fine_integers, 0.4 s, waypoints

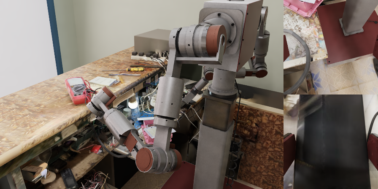R 349 -331 19, 57 8 -82, 14 -99 0, 67. L 284 343 150, -16 -65 -74, -97 24 0, 83. Camera -296 1150 824, 50 -76 -42, -83 -55 0
34883,-33143,1935,-29502,-2002,-9299,6678,28419,34300,14968,15361,-19710,5936,8306

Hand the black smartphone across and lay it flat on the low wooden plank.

32703,-33385,3599,-29547,-1899,-9251,5524,28359,34462,14775,15415,-19677,5895,8352
